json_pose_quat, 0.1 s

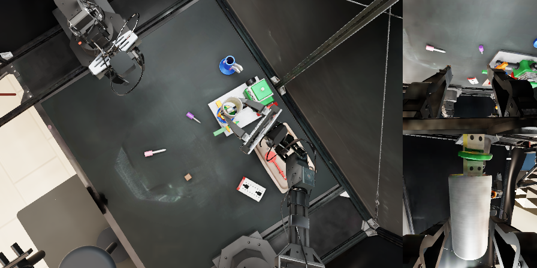R 215 7 248, -34 94 2, -94 -34 -2, 52. L 39 246 199, 10 -57 -81, 98 18 0, 52. Camera 92 -31 1059, 2 3 -100, 84 -55 0
{"right": {"position": [0.215, 0.007, 0.248], "rotation": [0.413, -0.578, 0.397, 0.581], "gripper": 0.052}, "left": {"position": [0.039, 0.246, 0.199], "rotation": [0.233, 0.610, 0.731, -0.197], "gripper": 0.052}}

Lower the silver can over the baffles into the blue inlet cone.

{"right": {"position": [0.213, 0.006, 0.241], "rotation": [0.408, -0.578, 0.402, 0.582], "gripper": 0.010}, "left": {"position": [0.039, 0.246, 0.200], "gripper": 0.053}}
